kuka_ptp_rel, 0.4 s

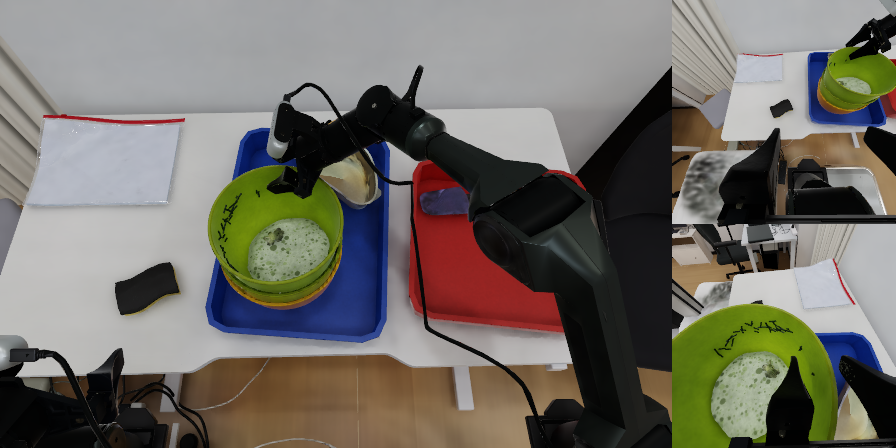R joints 31 137 -111 52 50 -82, 420 108 229, 3 73 -68, 100 -8 -4, 56. L joints 3 1 -29 0 73 3, 91 306 363, 71 3 -70, 0 -100 -3, 100. Camera 7 17 849, 45 -1 -89, -1 -100 0

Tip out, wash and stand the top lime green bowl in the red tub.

R: PTP_REL {A1 -0.03, A2 -0.02, A3 0.08, A4 0.14, A5 -0.08, A6 -0.21}
R: GRIP(55.5)
